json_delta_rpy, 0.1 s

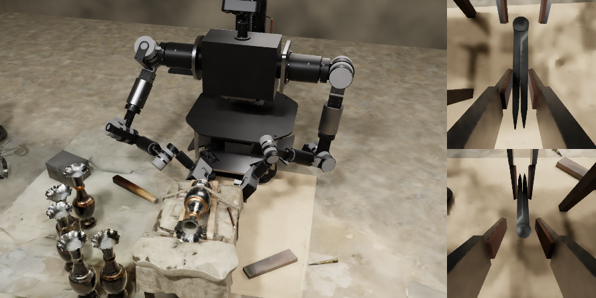R 351 -20 123, 0 71 -71, 100 0 -1, 37. L 353 54 106, 1 -53 -85, -100 -2 0, 19. Camera 1856 374 1426, -80 -20 -56, -24 97 0

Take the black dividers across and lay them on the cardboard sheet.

{"right": {"position": {"x": -2.4, "y": -23.3, "z": 3.1}, "rotation": {"roll": -0.9, "pitch": 0.1, "yaw": -0.9}, "grip": 0.80}, "left": {"position": {"x": 5.3, "y": 23.8, "z": -2.0}, "rotation": {"roll": -0.1, "pitch": 0.0, "yaw": 1.8}, "grip": 0.00}}
